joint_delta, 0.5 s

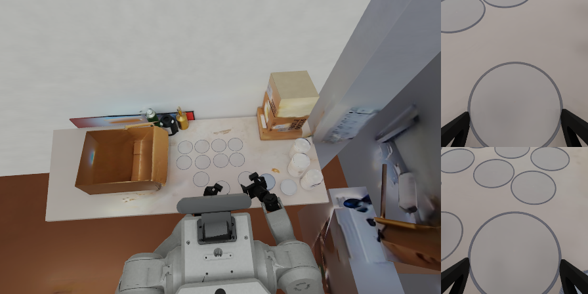R joints 29 -19 3 126 -8 -41 15, 416 -182 78, 72 35 -60, 42 -91 -3, 87. L joints -13 26 -39 -116 15 36 -10, 393 -19 16, 66 -45 -60, -58 -82 -2, 86. Camera 10 -8 1302, 46 -2 -89, -7 -100 -1

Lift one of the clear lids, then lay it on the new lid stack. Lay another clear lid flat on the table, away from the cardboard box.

R500498500501499501499496 L500503495499505496494497
